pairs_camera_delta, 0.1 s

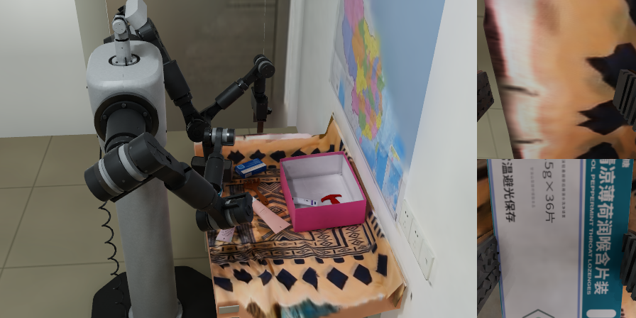R -90 103 2134, 5 64 76, 98 11 -16, 63. L 81 -143 2350, -1 83 56, 15 56 -82, 80. Camera 1310, 0 -83 -56

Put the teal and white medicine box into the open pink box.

R: rotation rx=-0.1 ry=+0.0 rz=+0.0 grip=-13 | L: position x=+0 y=+0 z=+0 rotation rx=+0.0 ry=+0.0 rz=+0.0
